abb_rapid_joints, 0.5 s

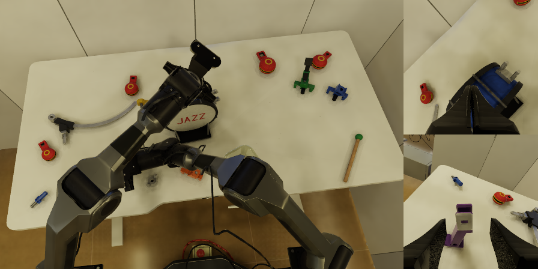R joints 50 143 -99 -75 -43 29, 279 251 69, -6 94 -32, 92 18 34, 54. L joints -46 124 -126 25 64 -9, 457 -22 222, 62 -10 -78, -55 -77 -33, 0. Camera -7 -15 868, 43 -3 -90, -7 -100 -1
T_ROB_R: MoveAbsJ [50.0,142.7,-98.8,-75.1,-42.7,29.5], vmax, fine, tool0;
T_ROB_R: g_MoveTo 53.9;
T_ROB_L: MoveAbsJ [-45.8,124.2,-126.1,25.2,63.8,-9.2], vmax, fine, tool0;
T_ROB_L: g_MoveTo 0.0;

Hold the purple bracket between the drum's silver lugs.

T_ROB_R: MoveAbsJ [51.6,145.4,-103.4,-76.2,-41.5,31.8], vmax, fine, tool0;
T_ROB_R: g_MoveTo 54.4;
